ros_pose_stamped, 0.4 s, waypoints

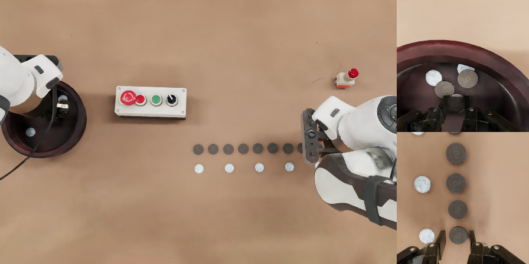R 396 -448 19, 0 0 -100, 100 3 0, 38. L 461 246 34, -4 1 -100, 2 -100 -1, 27. Camera 267 -113 892, 18 -2 -98, 2 -100 2
right_pose: {position: {x: 0.3958, y: -0.4478, z: 0.0185}, orientation: {x: -0.696, y: -0.718, z: -0.001, w: 0.002}}
right_gripper: {position: 0.0375}
left_pose: {position: {x: 0.4613, y: 0.2462, z: 0.0343}, orientation: {x: -1.000, y: -0.010, z: 0.022, w: 0.004}}
left_gripper: {position: 0.0266}

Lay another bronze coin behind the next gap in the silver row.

right_pose: {position: {x: 0.3965, y: -0.4474, z: 0.0259}, orientation: {x: -0.695, y: -0.719, z: -0.001, w: 0.002}}
right_gripper: {position: 0.0496}
left_pose: {position: {x: 0.4625, y: 0.2458, z: 0.0423}, orientation: {x: -1.000, y: -0.013, z: 0.022, w: 0.004}}
left_gripper: {position: 0.0003}
